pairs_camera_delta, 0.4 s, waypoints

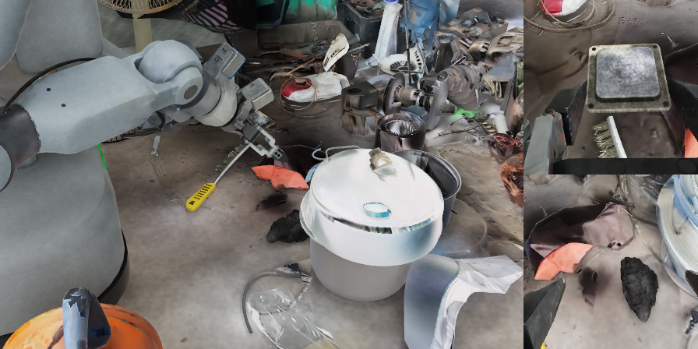R 20 -53 1216, 55 36 76, 52 56 -64, 97. L -24 -121 1512, 61 9 79, 65 51 -56, 65. Camera 904, 0 -80 -60

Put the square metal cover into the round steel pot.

R: position x=+10 y=-27 z=+45 rotation rx=-2.6 ry=-4.1 rz=+3.3 grip=-1 | L: position x=+3 y=+5 z=-30 rotation rx=+2.4 ry=+2.5 rz=+1.3 grip=-42
